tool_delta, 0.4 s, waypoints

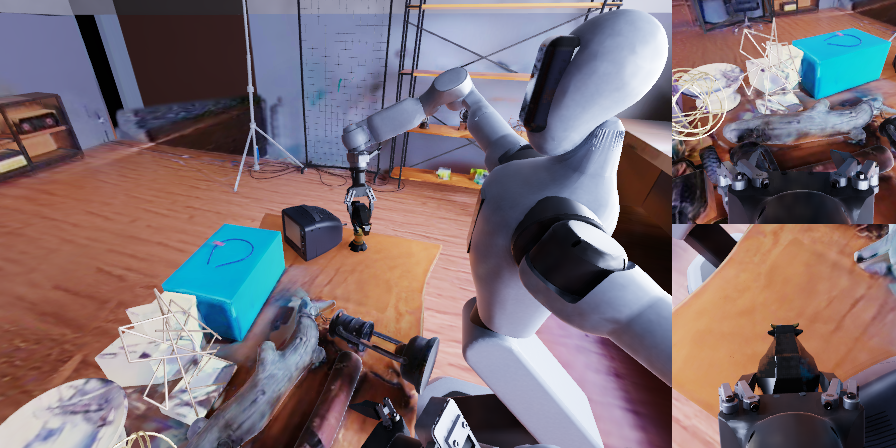R 100 601 1039, 8 94 -33, -97 0 -25, 75. L -1 503 241, -62 59 51, 64 0 77, 90. Camera 754, 0 52 85, 100 -1 0

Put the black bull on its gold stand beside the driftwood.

R500500500500500500459
